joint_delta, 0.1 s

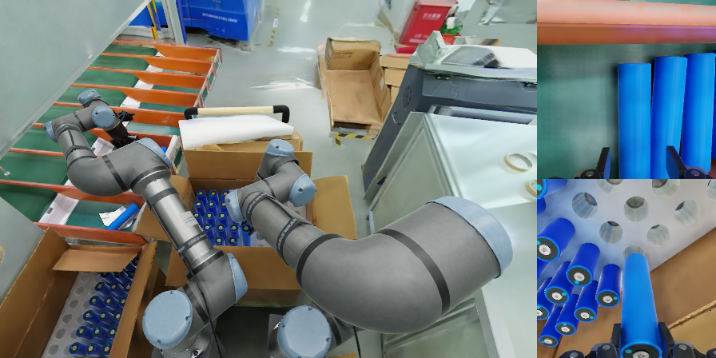R joints -56 -86 -129 -63 115 68, 308 19 242, -34 27 -90, -59 -80 -2, 35. L joints -45 -160 -30 -92 80 48, 716 616 96, -2 -28 -96, -4 -96 28, 51. Camera -124 -67 1063, 62 4 -79, 10 -99 3

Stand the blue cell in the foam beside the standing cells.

R501493496511500501465 L506479535469486509499
